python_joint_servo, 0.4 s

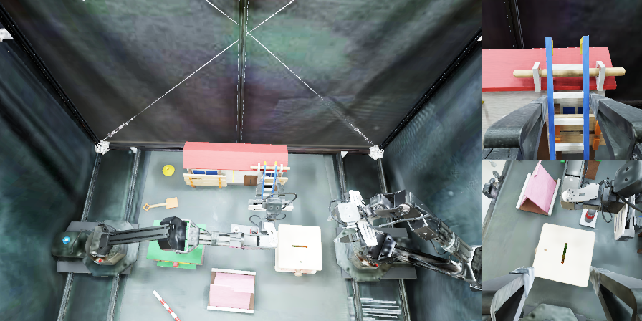R joints -31 -51 26 23 87 -35, 9 -280 329, -11 55 -82, 99 17 -2, 54. L joints 0 59 -49 -88 -92 79, 214 -109 192, 100 -1 3, -1 -100 1, 44. Camera -216 4 1238, 43 -1 -90, 2 -100 2
right.servo_j([-0.540, -0.888, 0.453, 0.405, 1.518, -0.605])
right.gripper.move(0.054)
left.servo_j([0.002, 1.026, -0.850, -1.543, -1.598, 1.384])
left.gripper.move(0.044)

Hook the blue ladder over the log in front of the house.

right.servo_j([-0.050, -0.882, 0.364, 0.032, 1.587, -0.045])
left.servo_j([0.005, 1.043, -0.871, -1.545, -1.589, 1.391])
left.gripper.move(0.033)
